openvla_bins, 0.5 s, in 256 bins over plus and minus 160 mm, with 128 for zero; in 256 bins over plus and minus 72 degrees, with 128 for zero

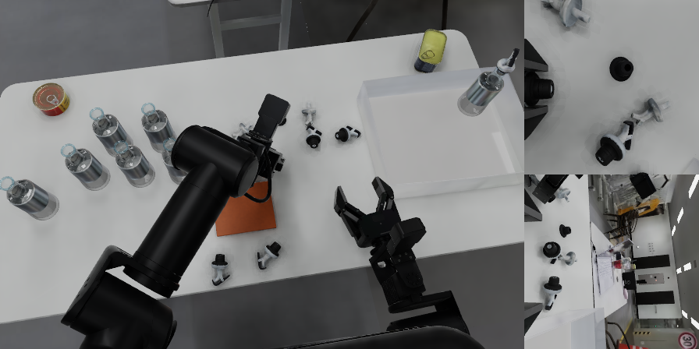R 193 22 841, -29 -85 45, 96 -23 18, 76. L 16 -40 934, 23 -8 97, 89 42 -17, 34. Camera 879, 0 -37 -93

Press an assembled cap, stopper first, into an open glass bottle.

128 128 128 128 128 128 181 112 129 73 110 143 99 0
